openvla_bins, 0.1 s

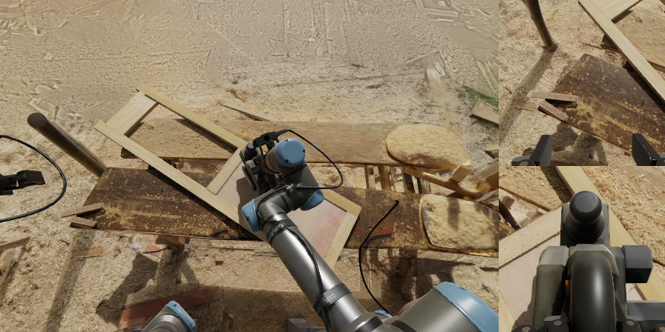R 59 3 951, -15 11 98, 91 -38 18, 34. L -574 51 650, -13 8 99, 94 -32 15, 74. Camera 1081, 0 -43 -90

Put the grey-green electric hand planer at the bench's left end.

123 129 128 128 127 127 1 128 128 128 128 128 128 216
